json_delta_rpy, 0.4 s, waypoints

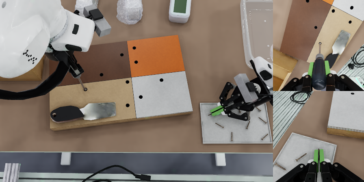R 386 -222 18, -27 74 -61, 94 34 0, 5. L 451 192 200, 0 0 -100, -79 -61 0, 27. Camera 153 0 856, 34 3 -94, 1 -100 -3

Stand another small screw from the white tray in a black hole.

{"right": {"position": {"x": 1.5, "y": 10.7, "z": 28.9}, "rotation": {"roll": -3.9, "pitch": -1.5, "yaw": 2.4}, "grip": 0.00}, "left": {"position": {"x": 1.1, "y": -0.4, "z": -5.3}, "rotation": {"roll": -0.1, "pitch": 0.4, "yaw": -43.0}, "grip": 0.00}}
